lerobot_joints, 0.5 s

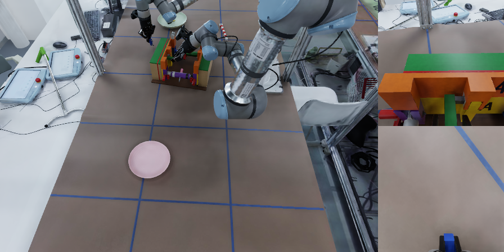R joints 55 -41 55 -75 124 -276, 712 -278 69, 0 0 -100, -65 -76 0, 14. L joints -20 -136 -87 -108 -63 -64, 515 -19 126, 68 -11 -73, -16 -99 -1, 35. Camera 377 1112 1026, 3 -58 -82, -100 -4 0
{"right_j1.pos": 54.9, "right_j2.pos": -40.8, "right_j3.pos": 55.4, "right_j4.pos": -74.9, "right_j5.pos": 124.4, "right_j6.pos": -275.6, "right_grip.pos": 16, "left_j1.pos": -20.1, "left_j2.pos": -136.3, "left_j3.pos": -87.3, "left_j4.pos": -108.1, "left_j5.pos": -63.2, "left_j6.pos": -64.1, "left_grip.pos": 40}

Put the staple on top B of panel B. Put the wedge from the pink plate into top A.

{"right_j1.pos": 54.9, "right_j2.pos": -40.8, "right_j3.pos": 55.4, "right_j4.pos": -74.9, "right_j5.pos": 124.4, "right_j6.pos": -275.6, "right_grip.pos": 0, "left_j1.pos": -21.5, "left_j2.pos": -138.1, "left_j3.pos": -91.8, "left_j4.pos": -99.9, "left_j5.pos": -69.6, "left_j6.pos": -64.3, "left_grip.pos": 86}
